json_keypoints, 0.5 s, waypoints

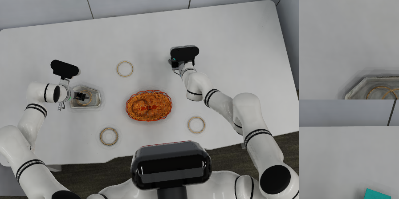R 532 -138 48, 63 -1 -78, -1 -100 0, 61. L 431 279 57, 25 -11 -96, -40 -92 0, 2. Camera 17 49 1366, 27 -3 -96, -12 -99 0
{"right": {"points": [456.7, -137.1, 140.9, 532.4, -97.1, 47.5, 531.9, -178.3, 47.6]}, "left": {"points": [400.6, 292.2, 172.5, 426.1, 268.8, 57.0, 434.9, 289.1, 57.0]}}

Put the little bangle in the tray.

{"right": {"points": [456.4, -133.8, 135.6, 532.8, -93.1, 42.9, 532.2, -175.1, 42.9]}, "left": {"points": [406.1, 297.3, 159.4, 432.1, 274.4, 44.1, 440.1, 292.7, 44.0]}}
